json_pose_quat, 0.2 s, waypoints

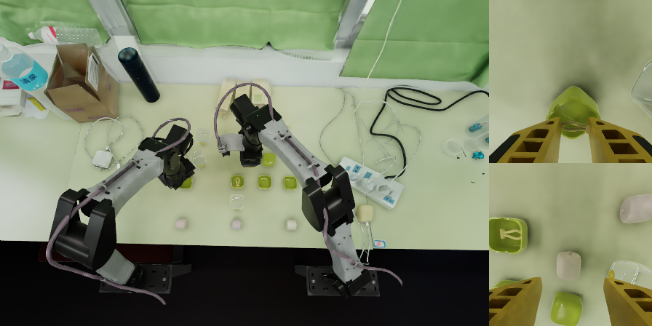R 385 -17 76, 0 21 -98, 99 11 2, 53. L 306 190 44, 1 -1 -100, 70 -71 1, 22. Camera 70 -26 903, 32 1 -95, 1 -100 -1
{"right": {"position": [0.385, -0.017, 0.076], "rotation": [0.071, -0.662, -0.742, -0.078], "gripper": 0.053}, "left": {"position": [0.306, 0.190, 0.044], "rotation": [0.005, 0.925, 0.379, 0.005], "gripper": 0.022}}

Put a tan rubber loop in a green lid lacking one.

{"right": {"position": [0.382, -0.022, 0.063], "rotation": [0.073, -0.666, -0.739, -0.062], "gripper": 0.052}, "left": {"position": [0.301, 0.190, 0.035], "rotation": [-0.003, 0.924, 0.382, -0.007], "gripper": 0.011}}
